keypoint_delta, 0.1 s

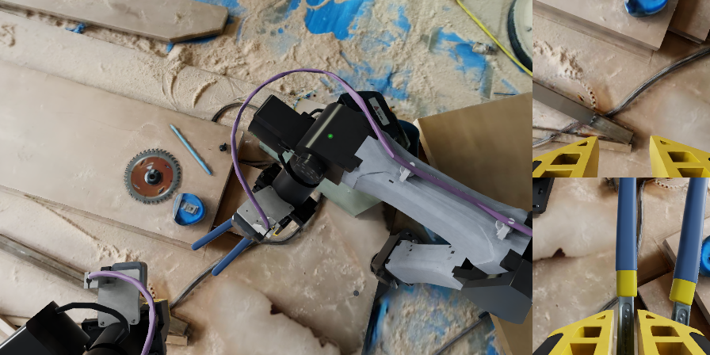R -4 579 82, -44 78 -44, -72 -2 69, 10. L -190 567 -52, -1 91 40, 100 -2 8, 28. Camera 769, 0 96 27, 100 0 0

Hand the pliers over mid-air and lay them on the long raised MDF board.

R490519500497496498511497484 L526503510551486490566489530
